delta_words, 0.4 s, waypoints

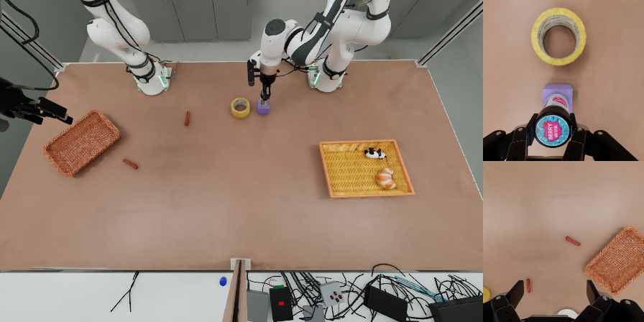R -545 471 288, 3 100 8, -100 2 3, 89. L 111 803 643, 0 100 0, -2 0 100, 47. Camera 938, -1 94 33, 100 1 0

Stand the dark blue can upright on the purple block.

R right 7 down 12 away 10 close 41 L open 17
